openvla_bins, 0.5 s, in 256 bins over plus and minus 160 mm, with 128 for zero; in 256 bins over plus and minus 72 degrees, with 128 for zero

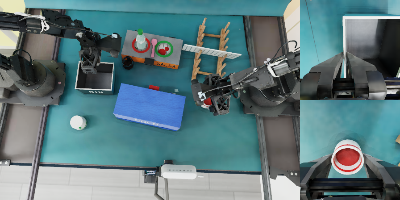R 232 2 827, -18 28 94, -16 -95 26, 53. L -210 -147 819, 4 33 94, -3 94 -33, 3. Camera 836, 1 -26 -96

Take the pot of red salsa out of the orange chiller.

126 125 116 127 125 128 255 130 127 125 128 128 127 120
